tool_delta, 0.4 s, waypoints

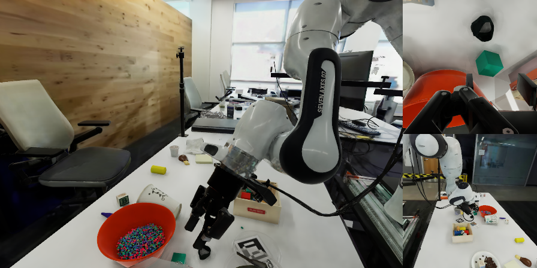R -12 359 337, -50 80 -31, 36 -14 -92, 58. Camera 430, 0 33 94, 100 -1 0

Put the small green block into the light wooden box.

R496503558497499497499
